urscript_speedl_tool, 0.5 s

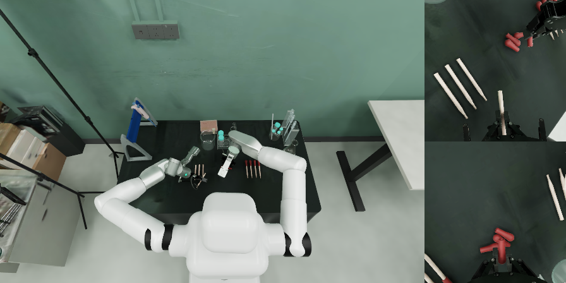R 72 1227 587, -17 99 -1, -90 -15 41, 12. L -76 1219 502, 52 85 10, 79 -43 -44, 5. Camera 1283, -1 85 53, 100 1 0

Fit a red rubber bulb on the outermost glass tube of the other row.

speedl(in_tool([0.072, 0.028, -0.006, -0.61, -0.01, 0.22]), a=5) # right
rq_move(255) # right
speedl(in_tool([-0.022, 0.055, 0.022, -0.44, -0.19, 0.18]), a=5) # left
rq_move(255) # left
